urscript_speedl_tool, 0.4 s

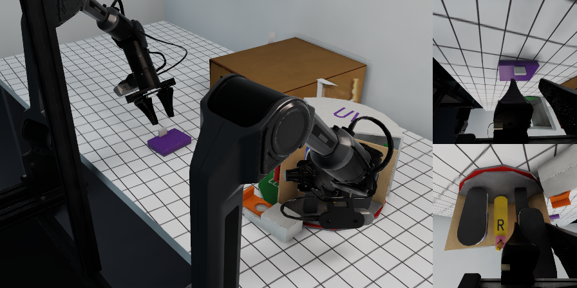R 187 511 695, -6 63 77, -100 -2 -6, 43. L -141 555 1022, 35 88 -33, 70 -1 72, 45. Camera 626, 0 53 85, 100 0 0

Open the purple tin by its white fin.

speedl(in_tool([0.001, 0.001, 0.002, 0.00, 0.00, 0.00]), a=5) # right
rq_move(255) # right
speedl(in_tool([0.000, -0.001, -0.001, 0.00, 0.00, 0.00]), a=5) # left
rq_move(143) # left
